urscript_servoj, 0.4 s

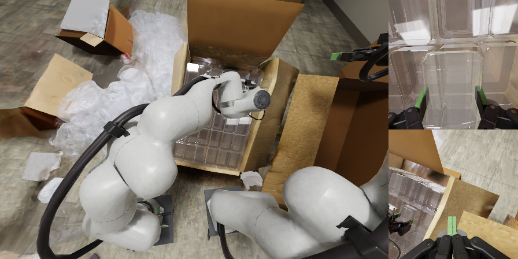R joints -7 -12 -42 -95 37 109 -66, 467 -600 809, 74 17 -65, 22 -98 0, 0. L joints -21 27 -35 -96 55 135 -67, 523 -339 465, 55 -12 -83, -26 -96 -3, 73. Camera 74 -2 1110, 42 -10 -90, -12 -99 6
servoj([-0.1251, -0.2036, -0.7286, -1.6573, 0.6527, 1.8952, -1.1530]) # right
rq_move(255) # right
servoj([-0.3732, 0.4748, -0.6105, -1.6768, 0.9587, 2.3624, -1.1735]) # left
rq_move(50) # left

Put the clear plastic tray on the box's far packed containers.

servoj([-0.3855, 0.5088, -0.6020, -1.6380, 0.9630, 2.3849, -1.1840]) # left
rq_move(161) # left
